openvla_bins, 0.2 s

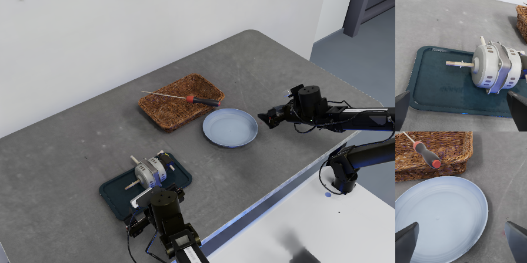R 235 -64 1312, -67 -10 74, 72 -32 61, 78. L -138 186 1056, -46 -24 86, 79 -55 27, 88. Camera 996, 0 -71 -70

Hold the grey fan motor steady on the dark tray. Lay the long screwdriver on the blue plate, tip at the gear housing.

110 119 134 123 134 107 225 131 120 134 118 131 126 255
